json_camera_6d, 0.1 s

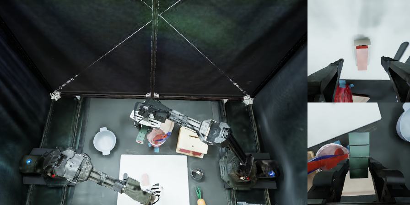R -50 144 1119, -10 60 79, -93 -33 14, 36. L -35 418 1072, -4 25 97, -99 9 -6, 62. Camera 1225, 2 -44 -90
{"right": {"position": [-0.050, 0.144, 1.119], "rotation": [-0.348, 0.726, -0.593, -0.932, -0.335, 0.137], "gripper": 0.036}, "left": {"position": [-0.035, 0.418, 1.072], "rotation": [0.106, 0.962, -0.250, -0.994, 0.094, -0.062], "gripper": 0.062}}

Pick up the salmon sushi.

{"right": {"position": [-0.042, 0.095, 1.170], "rotation": [-0.462, 0.675, -0.575, -0.877, -0.443, 0.184], "gripper": 0.030}, "left": {"position": [-0.037, 0.419, 1.082], "rotation": [0.111, 0.965, -0.237, -0.992, 0.094, -0.082], "gripper": 0.063}}
